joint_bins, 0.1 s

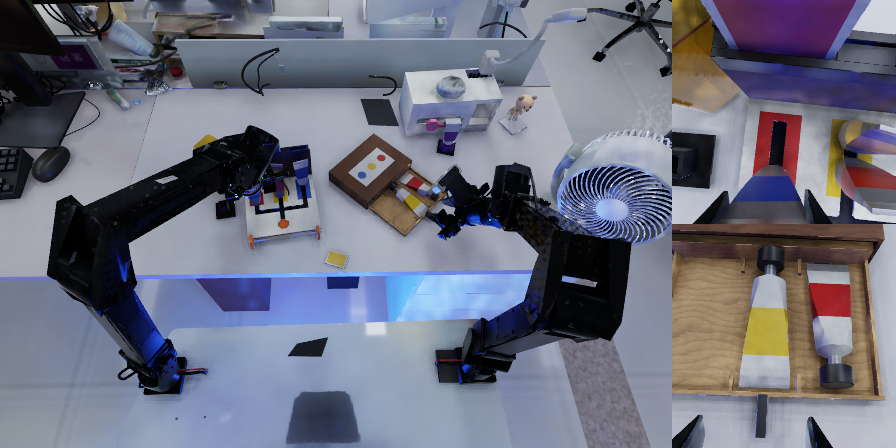R joints -14 84 41 -17 -37 -48, 330 -274 61, 49 49 -72, 70 -71 0, 49. L joints -30 100 74 -39 -22 -39, 381 150 98, 49 11 -87, 23 -97 0, 35. Camera -121 -16 832, 48 -2 -88, -3 -100 1

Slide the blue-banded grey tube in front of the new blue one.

128 128 128 128 128 128 145 126 121 120 130 129 130 70
